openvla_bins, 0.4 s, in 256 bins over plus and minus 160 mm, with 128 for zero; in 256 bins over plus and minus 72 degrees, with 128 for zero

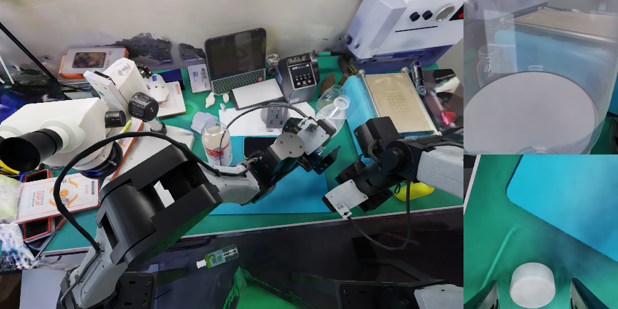R 303 101 586, 1 42 91, -55 -76 35, 50. L 227 -49 576, 78 -47 41, 61 72 -33, 98. Camera 596, -1 -42 -91

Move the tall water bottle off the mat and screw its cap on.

128 129 129 128 128 129 134 128 128 128 128 128 128 255
